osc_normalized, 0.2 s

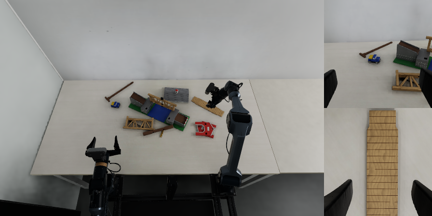R 498 -302 71, 22 30 -93, 82 -58 1, 73. L 183 306 207, 99 6 -14, 6 -100 -6, 100. Camera -170 17 1070, 53 0 -85, -1 -100 -1

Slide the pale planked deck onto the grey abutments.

[-0.005, 0.015, -0.038, 0.009, -0.001, 0.009, -0.47, 0.000, 0.000, 0.000, 0.000, 0.000, 0.000, -1.00]
